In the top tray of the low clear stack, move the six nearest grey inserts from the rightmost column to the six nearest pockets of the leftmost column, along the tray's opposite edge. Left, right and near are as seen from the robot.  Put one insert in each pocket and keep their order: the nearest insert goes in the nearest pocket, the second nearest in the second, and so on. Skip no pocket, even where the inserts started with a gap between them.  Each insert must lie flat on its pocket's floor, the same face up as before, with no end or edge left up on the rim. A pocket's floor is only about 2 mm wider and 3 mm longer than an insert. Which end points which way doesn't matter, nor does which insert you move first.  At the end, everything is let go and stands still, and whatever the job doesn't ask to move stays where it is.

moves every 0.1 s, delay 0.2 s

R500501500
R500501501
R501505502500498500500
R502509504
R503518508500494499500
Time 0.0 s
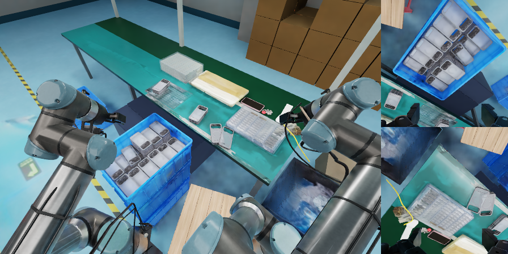C549 R602639372500588548400497505088 L420639376502587549400500504088

R504526512500492499500
R506537518499489499500
R507546522499486499500
R508558527499483498500
R510567531499480498500
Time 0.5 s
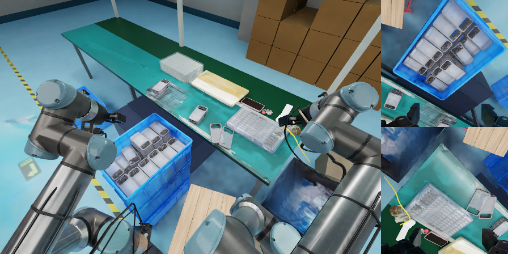C549 R603646376497588548400498497088 L420639376502587549400500504088

R511577535499477498500
R512584539499475498500
R513591541499473498500
R513595543499472497500
R513596543499471497500
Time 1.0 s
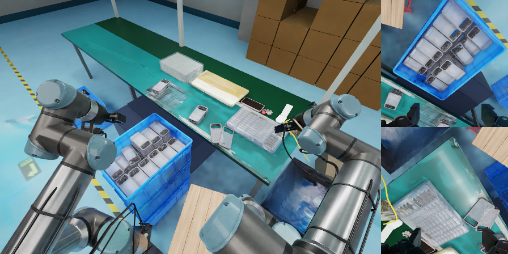C549 R607668386488589545403500475088 L420639376502587549400500504088

R513597543499471497500
R512593541499472497500
R512590540499473498500
R511582536499476498500
R510575533499478498500
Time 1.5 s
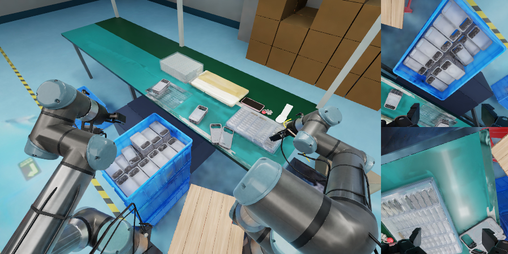C549 R612696399479590539415502448088 L420639376502587549400500504088

R509563529500481498500
R508554525500484498500
R506542519500487499500
R505532515500490499500
R503522510500493499500
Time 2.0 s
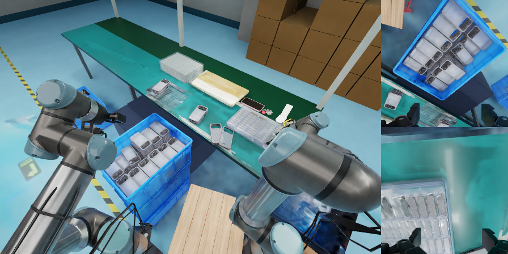C549 R615716407473590533427503432088 L420639376502587549400500504088

R502514507500496500500
R501508504
R501504503
R501502502
hold
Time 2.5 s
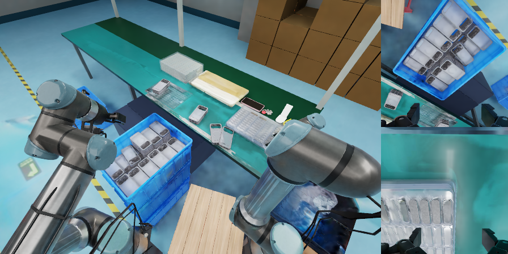C549 R616721409471591531431503428088 L420639376502587549400500504088

hold
hold
hold
R500501500500499500460
R500502500500499500460
R500505501500499500460
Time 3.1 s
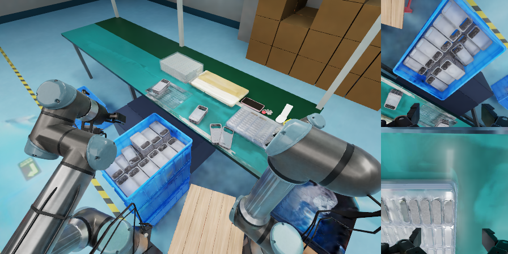C549 R616721410471590531431503427088 L420639376502587549400500504088

R500509501
R501513502500499500460
R501517502500499500462
R501519502500498500470
R501519501500498500470
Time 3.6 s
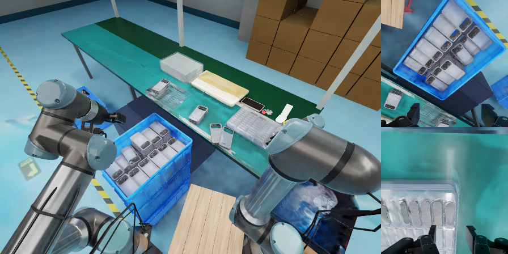C549 R617724410471590531432503427047 L420639376502587549400500504088

R500515501500499500484
R500511500
R500507500
R499504500
R499502499
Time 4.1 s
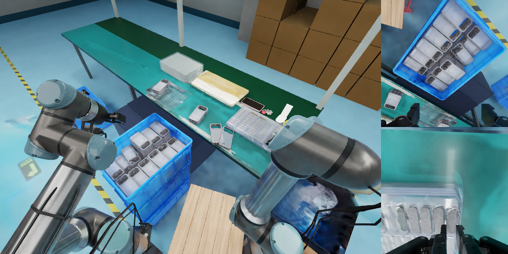C549 R617728411471590531433504426017 L420639376502587549400500504088

R499502499
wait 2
R499502499
R499503498
R499504499
R499504499
R500504499
R500504499
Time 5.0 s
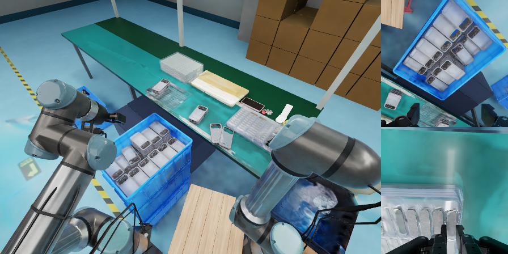C549 R617729411471590531433504426017 L420639376502587549400500504088

R500503499
R500503499
R500502499
hold
hold
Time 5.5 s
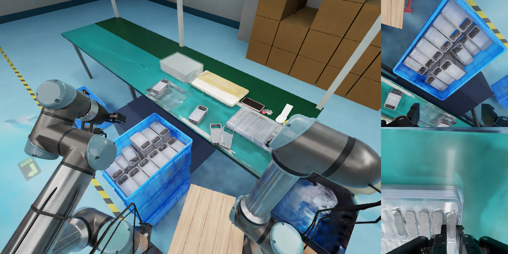C549 R617730411471590531433504426017 L420639376502587549400500504088

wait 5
R500501500499500500483
R500501500499500500483
R500501500499500500483
hold
R499500500500500500487
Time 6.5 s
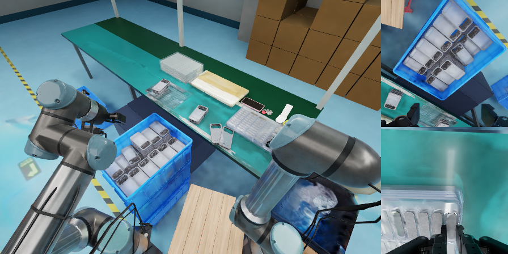C549 R617730411471590531433503426015 L420639376502587549400500504088

R499500500500500500487
R499500500500500500487
R499496500
R499492500
R494488504
R488484509
R471483525
R456483538
R438487553500499500490
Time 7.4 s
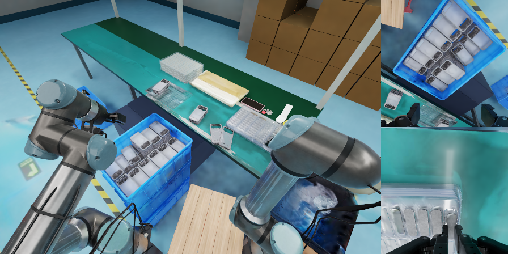C549 R615728412470591530433503426013 L420639376502587549400500504088

R424491564499499501490
R415494571
R409496575
R408498576
R408499575499500501490
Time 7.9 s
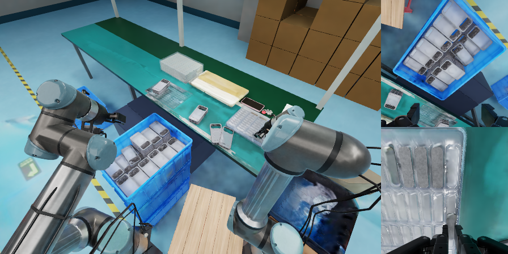C549 R596725430470591529433502425013 L420639376502587549400500504088

R418501566
R429502558
R448503541
R465505528
R479506517
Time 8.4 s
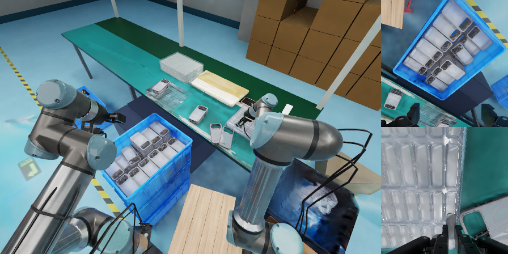C549 R573726451469591528433500425013 L420639376502587549400500504088

R488506509
R494506505
R497506503
R498505502
R499504502
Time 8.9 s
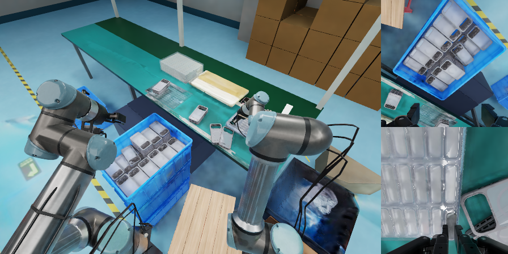C549 R568728454469591528433500426013 L420639376502587549400500504088

R499503501
R499502501
hold
hold
hold
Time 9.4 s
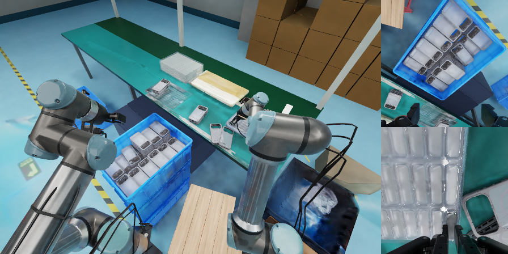C549 R568729455469591528433500426013 L420639376502587549400500504088

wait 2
R499499501500500501514
R500499501500500501505
R501499501500500500505
R501499501500500500505
R502499501
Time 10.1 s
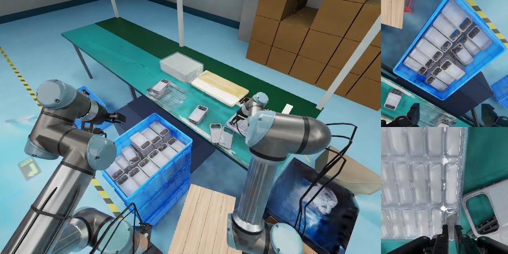C549 R568729455468591528433500425021 L420639376502587549400500504088

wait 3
R501501500
R501502499
R500503499
R500503499
R500503499
R500503499
R500503500
R500503500
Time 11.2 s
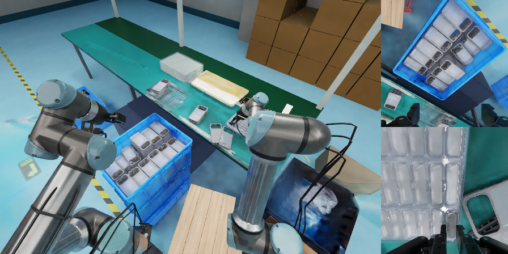C549 R568730455469591528433500425018 L420639376502587549400500504088

R500502500
R500502500
hold
hold
hold
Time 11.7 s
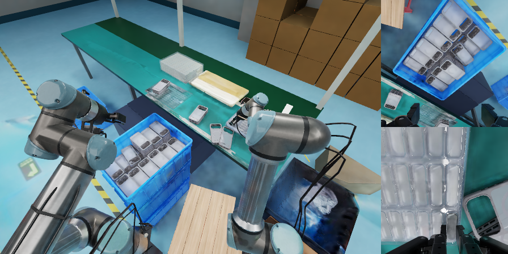C549 R568731455469591528433500425018 L420639376502587549400500504088

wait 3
R500500500500500500482
R500500500500500500482
R500500500500500500482
hold
R500500500500500500487
R500500500500500500487
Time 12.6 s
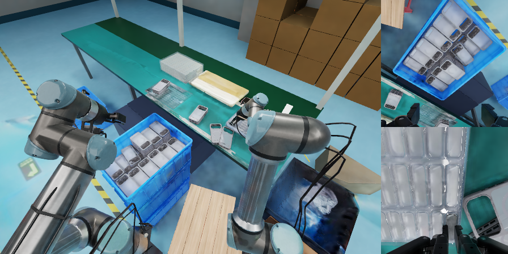C549 R568731455469591528433500425013 L420639376502587549400500504088

R500500500500500500487
hold
R500499500
R500498500
R501497500
R501497500
R501497500
R501497500
R501497500
R500497500
R500497500
hold
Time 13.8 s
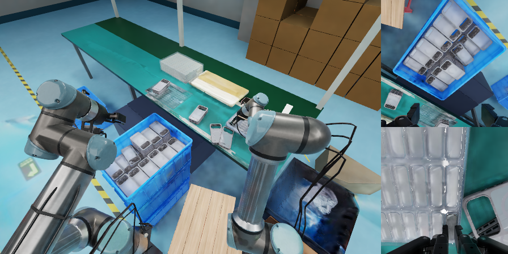C549 R568731455469591528433500425013 L420639376502587549400500504088

hold
hold
hold
hold
R500501500500500500514
R500501501500500500505
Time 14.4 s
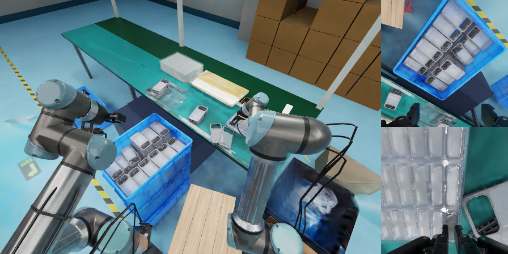C549 R568730455469591528433500425013 L420639376502587549400500504088

R500501501500500500505
R500501501500500500505
hold
hold
hold
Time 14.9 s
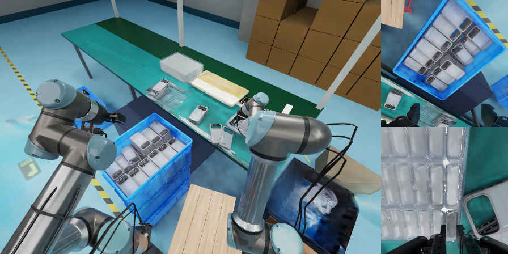C549 R568730455469591528433500425018 L420639376502587549400500504088

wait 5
R500496500
R500493499
R506489495
R512486491
R530485478
R547487466
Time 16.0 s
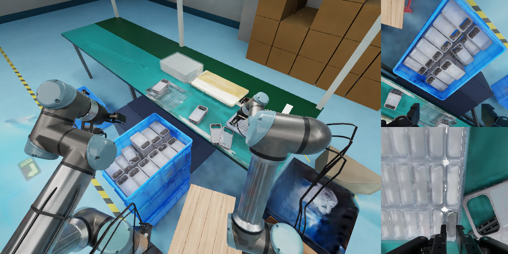C549 R569729455469591528433500425018 L420639376502587549400500504088

R566490452501500499500
R579493442
R588495435
R593497432
R594498431501500499500
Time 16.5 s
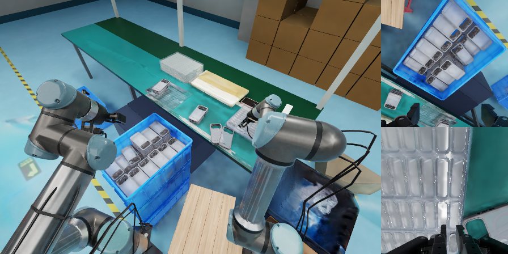C549 R586726442469591529433501425018 L420639376502587549400500504088

R593500430
R582501438502500499500
R571502446
R550504461
R533505474
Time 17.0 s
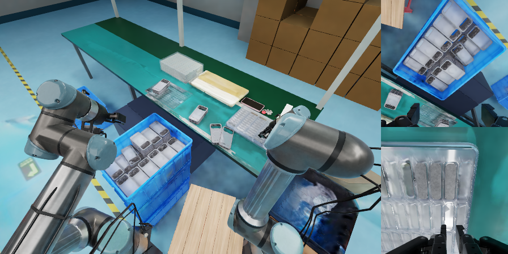C549 R612726421470591530433503425018 L420639376502587549400500504088

R519506484
R510506491
R505506495
R502506498
R501506499
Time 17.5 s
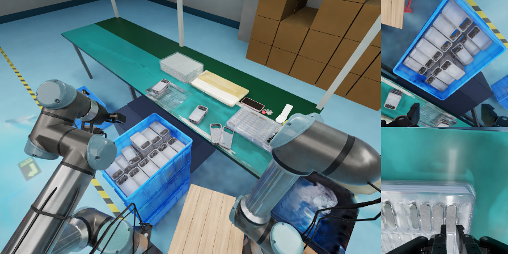C549 R620727415471591530433503426018 L420639376502587549400500504088

R500505499
R500504499
R500502499
hold
hold
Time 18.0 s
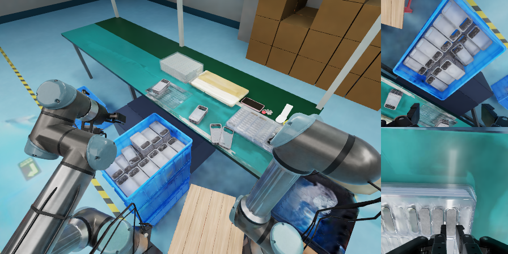C549 R620728415471591531433504426018 L420639376502587549400500504088

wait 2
R500502500
R500504500
R500505500
R500505500
R500504500
R500504500
R500503500
R500503500
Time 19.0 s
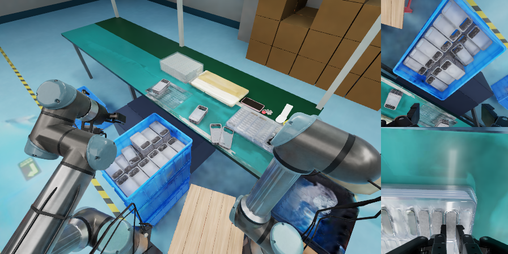C549 R620730414470591531433503425018 L420639376502587549400500504088

R500502500
hold
hold
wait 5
R500501500500500500482
R500501500500500500482
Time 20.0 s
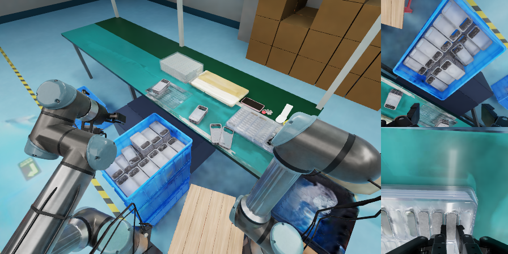C549 R620730415471590531433504425018 L420639376502587549400500504088

R500501500500500500482
hold
R499501499499500500487
R499501499499500500487
R499497499499500500487
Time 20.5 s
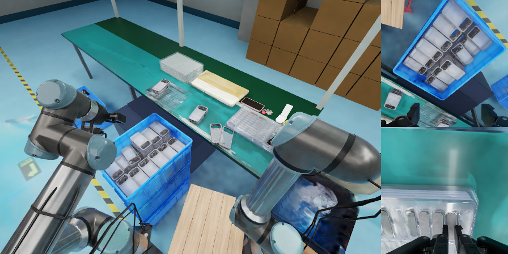C549 R621730415471590531433504425013 L420639376502587549400500504088

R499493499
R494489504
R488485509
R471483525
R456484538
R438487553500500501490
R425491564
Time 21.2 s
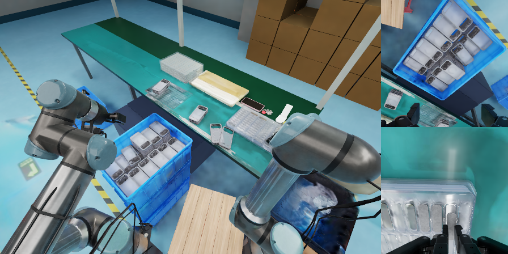C549 R617727418470591530433503425013 L420639376502587549400500504088

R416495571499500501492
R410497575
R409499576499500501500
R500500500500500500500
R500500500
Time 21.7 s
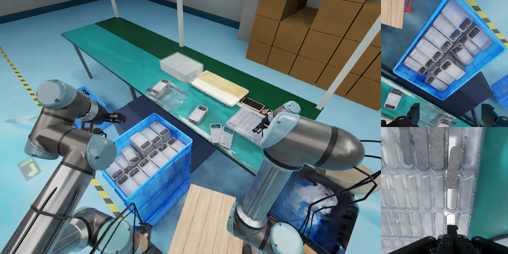C549 R594726438469591529433502425000 L420639376502587549400500504088

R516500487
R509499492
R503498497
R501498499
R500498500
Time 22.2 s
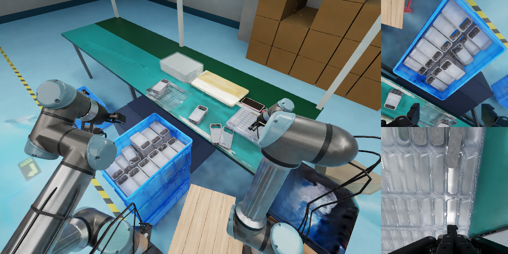C549 R594726438469591529433501425000 L420639376502587549400500504088

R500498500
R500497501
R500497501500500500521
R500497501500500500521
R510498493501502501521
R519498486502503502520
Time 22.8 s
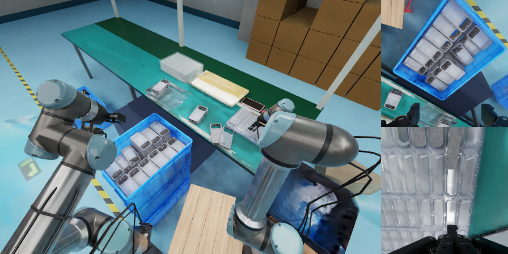C549 R594726438469591529433501425000 L420639376502587549400500504088

R535498472503506504505
R548498461504509505500
R556498454505510506500
R560498451505511507500
R549499460504509506500
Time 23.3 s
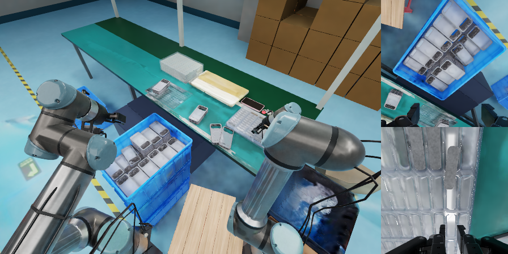C549 R601726432468589532430501428021 L420639376502587549400500504088

R537500470503507504500
R523501481502505503500
R512501490502503501500
R506502495
R503502498
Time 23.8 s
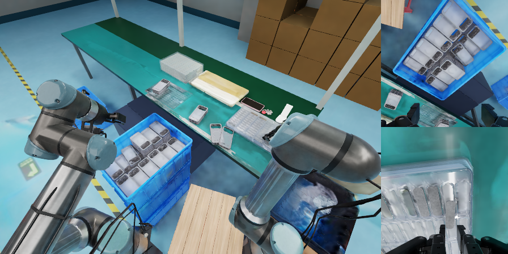C549 R615726420467586539424500435021 L420639376502587549400500504088

R501502500
R501502500
hold
hold
hold
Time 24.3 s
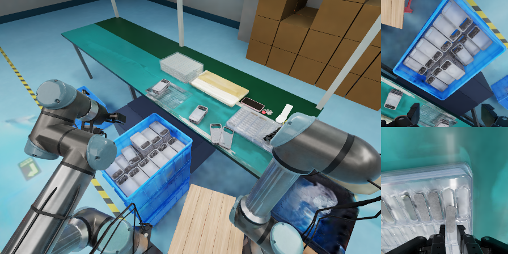C549 R615727420467586540423500436021 L420639376502587549400500504088

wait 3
R500502500
R500504500499499500500
R500505500
R500505500
R500505501
R500504501
R499503501
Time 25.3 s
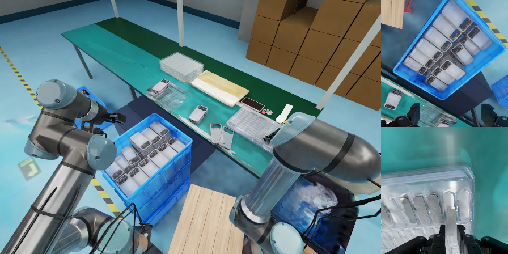C549 R616728420467586539424500435021 L420639376502587549400500504088

R499502501
hold
R500501500
hold
hold
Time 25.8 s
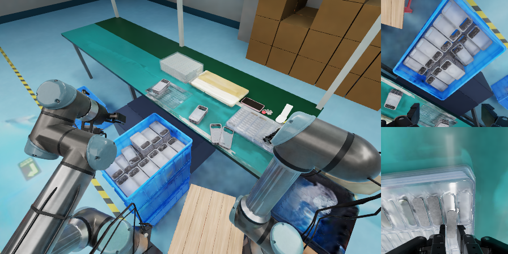C549 R616729420467586539424500435021 L420639376502587549400500504088

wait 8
R500500500500500500480
R500500500500500500480
R500500500500500500480
hold
R500500500500500500487
R500500500500500500487
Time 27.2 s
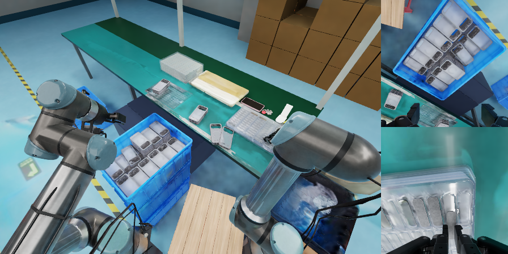C549 R616729420467586539424500435013 L420639376502587549400500504088

R499496500500500500487
R499493500
R492490507
R485487513500499500490
R464486531499497499490
R446487545498495498490
R428490560497494497490
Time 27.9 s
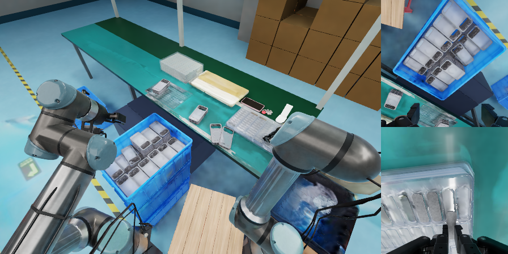C549 R613727422467586538424500435013 L420639376502587549400500504088

R415494569496493496490
R408497575496493495490
R404499578496492495490
R410502572496493496490
R418504565497494496490
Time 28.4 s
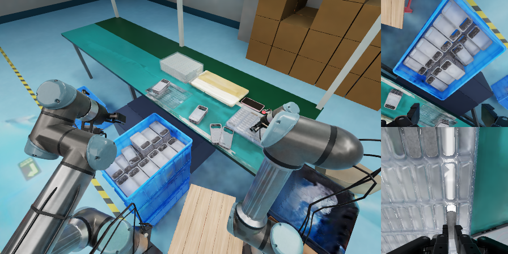C549 R594725439467588534428500430013 L420639376502587549400500504088

R439506548498495497490
R458507533498497498490
R475508520
R486509511
R493509505
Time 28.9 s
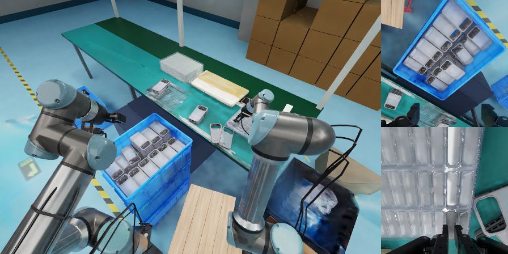C549 R573726458469591529433500426013 L420639376502587549400500504088

R496508503
R498507502
R499506501
R500504501
R500503501
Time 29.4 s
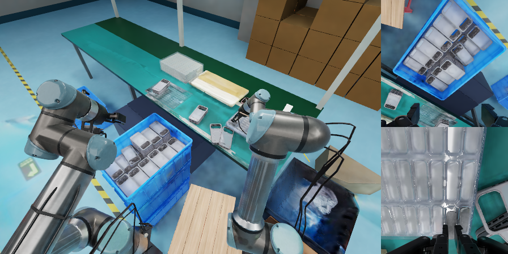C549 R571729460469591528433500426013 L420639376502587549400500504088

R500502500
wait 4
R500501500
R500502500
R500503500
R500503500
R500502500
hold
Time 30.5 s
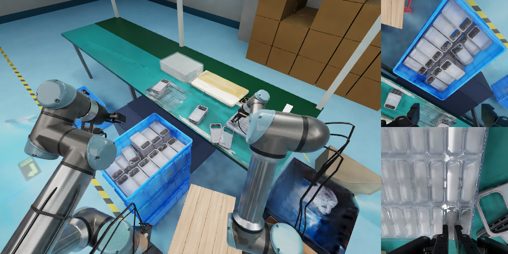C549 R571730460469591528433500426013 L420639376502587549400500504088

hold
hold
hold
R500500500500500500514
R500500500500500500505
R500500500500500500505
